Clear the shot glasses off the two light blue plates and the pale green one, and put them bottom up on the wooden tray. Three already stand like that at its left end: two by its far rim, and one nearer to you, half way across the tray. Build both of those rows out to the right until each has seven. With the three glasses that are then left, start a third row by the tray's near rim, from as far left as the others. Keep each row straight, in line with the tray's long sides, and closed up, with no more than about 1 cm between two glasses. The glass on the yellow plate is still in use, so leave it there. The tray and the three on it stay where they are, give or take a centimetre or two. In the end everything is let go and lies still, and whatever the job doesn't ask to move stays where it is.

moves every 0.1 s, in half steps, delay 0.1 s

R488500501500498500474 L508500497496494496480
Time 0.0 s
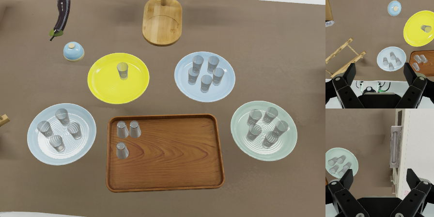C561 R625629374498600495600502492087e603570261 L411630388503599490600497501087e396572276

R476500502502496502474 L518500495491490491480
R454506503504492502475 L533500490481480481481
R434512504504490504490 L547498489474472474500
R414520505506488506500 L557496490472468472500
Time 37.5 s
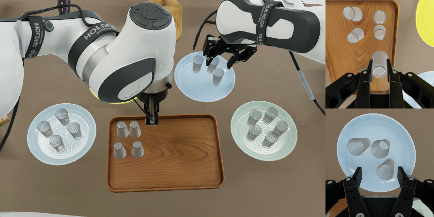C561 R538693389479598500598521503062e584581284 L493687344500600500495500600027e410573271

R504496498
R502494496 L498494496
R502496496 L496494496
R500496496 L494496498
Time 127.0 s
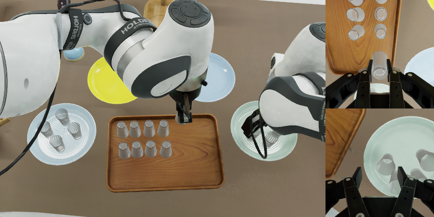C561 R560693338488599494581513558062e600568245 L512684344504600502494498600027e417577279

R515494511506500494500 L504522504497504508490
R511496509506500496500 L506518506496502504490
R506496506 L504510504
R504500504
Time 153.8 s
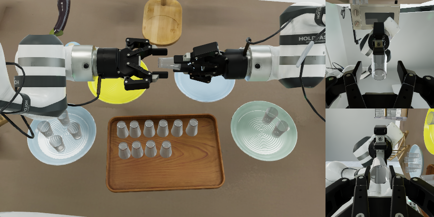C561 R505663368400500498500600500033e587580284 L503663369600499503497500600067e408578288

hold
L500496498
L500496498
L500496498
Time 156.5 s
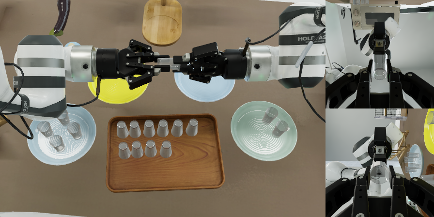C561 R505663367400500497500600500033e587580284 L503662368600499503497500600027e407577287

L500500500502500500473
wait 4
R502500500500500498529
R502500500500500498529
R508500499499500492529 L490502499499500508490
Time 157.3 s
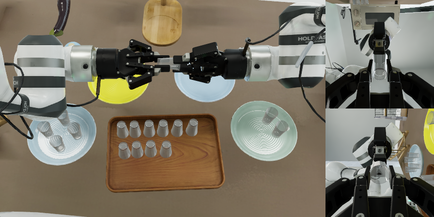C561 R505663368400500498500600501040e587580283 L503662368600499503497499600027e407577287

R514502499499500484521 L480502499497500516490
R528502492500498470509 L471500492496500532490
R539502483501496460500 L465496484493498543490
R555502476503494452500 L472492470493496549490
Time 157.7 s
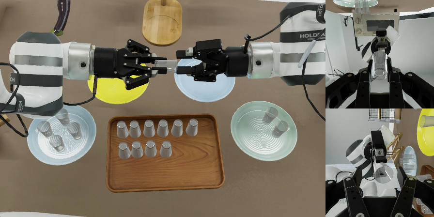C561 R507664369401512499512599500061e588578280 L500665368599513502498497600027e405575282

R566504470505494450500 L485490455493496551490
R580516461505494450500 L506496437491496551490
R589526454503494450500 L521504426491496551490
R593540452501494450500 L529514422491496551490
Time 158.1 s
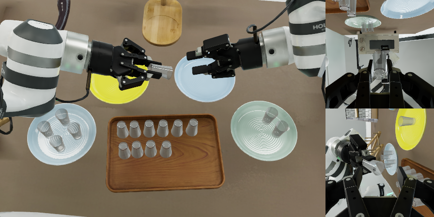C561 R518665367407537499537593502061e592574270 L499665362591541503498497600027e401571270

R593546452501494450500 L533520424491496549490
R568538460502496464500 L525516444492496535490
R566538460502494464500 L523520448492494535490
R574544459501494460500 L521526445492494539490
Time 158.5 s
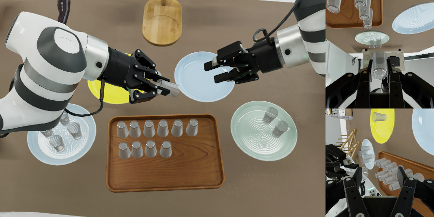C561 R529669363417556499556583503061e596571263 L503667352580560503498497600027e400570262

R560538464500494466500 L519522455492494531490
R566536464500494464500 L527522446492494533490
R574540459499494460500 L526530440492496537490
R562534466500494466500 L521526451492494531490
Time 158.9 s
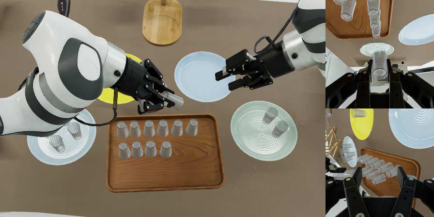C561 R539675360429570499570571503061e598570259 L506671345566575503499497600027e400570260

R566534464500494464500 L525528446492494533490
R576538461501494460500 L524532440492494539490
R562534464500494466500 L519528453492492531490
R568536462500494464500 L523530458492492533490
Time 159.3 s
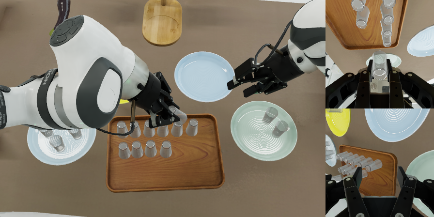C561 R547679358442581499581558504061e600569255 L509675336551586503499497600027e402570258

R580540461499494460500 L526534464492492539490
R568534468500496466500 L521530477490492531490
R570534465500496464500 L529532482488492533490
R570534465500496464500 L528538492488492533490
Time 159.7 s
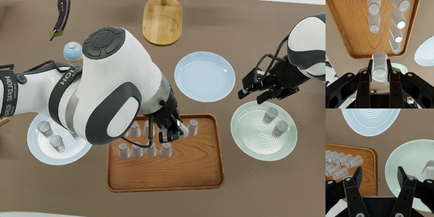C561 R556684355456590499590544505061e601569252 L510677330536593505499495600027e404570258

R570534465500496464500 L528540496488492533490
R562532468500494466500 L530540500488492533490
R556530470500494468500 L528540504488492531490
R548528475500496470500 L525538508488492529490
